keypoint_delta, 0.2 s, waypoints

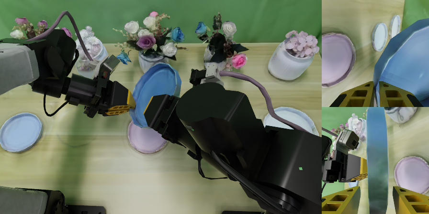R -1 379 196, -52 55 65, 71 70 -3, 36. L -76 444 246, 86 51 -4, 51 -86 0, 4. Camera 575, -1 88 47, 100 1 0

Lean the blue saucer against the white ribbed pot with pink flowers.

R501499501526526499474475501 L500500500498504500502496500
